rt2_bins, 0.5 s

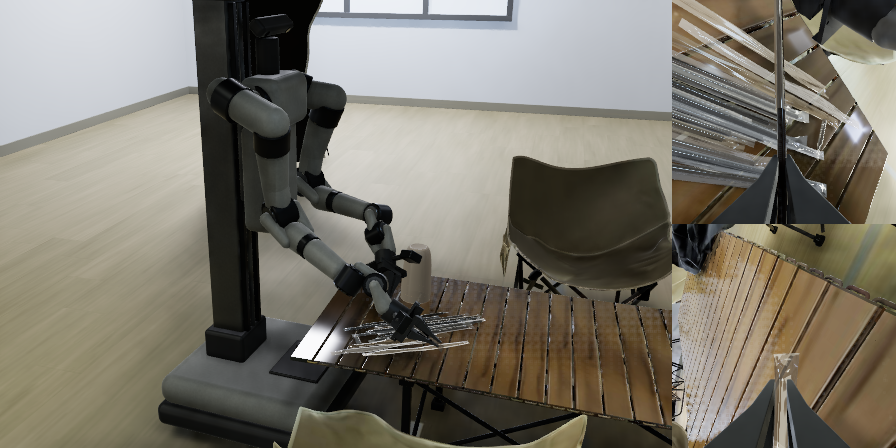R 557 -240 59, 88 -1 -47, -43 -44 -79, 7. L 391 -93 72, 27 -77 -58, -53 -62 58, 4. Base. Camera 868 -1673 875, -34 88 -34, 93 36 0

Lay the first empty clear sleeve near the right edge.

0 128 129 128 128 128 128 255 126 130 127 128 129 128 255 128 128 128
